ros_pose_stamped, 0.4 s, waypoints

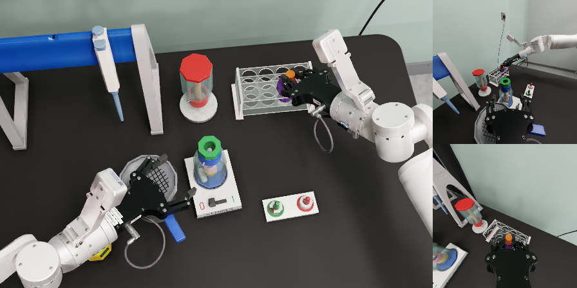R 679 -220 124, 75 46 -48, 52 -85 0, 17. L 484 18 168, 56 -80 -23, -82 -57 -1, 70. Camera 179 -19 1007, 39 -4 -92, -11 -99 0
right_pose: {position: {x: 0.6794, y: -0.2200, z: 0.1243}, orientation: {x: -0.830, y: -0.232, z: -0.489, w: 0.138}}
right_gripper: {position: 0.0166}
left_pose: {position: {x: 0.4836, y: 0.0185, z: 0.1685}, orientation: {x: 0.693, y: -0.366, z: 0.552, w: 0.284}}
left_gripper: {position: 0.0701}

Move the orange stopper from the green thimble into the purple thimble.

right_pose: {position: {x: 0.6779, y: -0.2191, z: 0.1093}, orientation: {x: -0.831, y: -0.233, z: -0.486, w: 0.139}}
right_gripper: {position: 0.0001}
left_pose: {position: {x: 0.4498, y: 0.1427, z: 0.1684}, orientation: {x: 0.666, y: -0.516, z: 0.441, w: 0.311}}
left_gripper: {position: 0.0710}
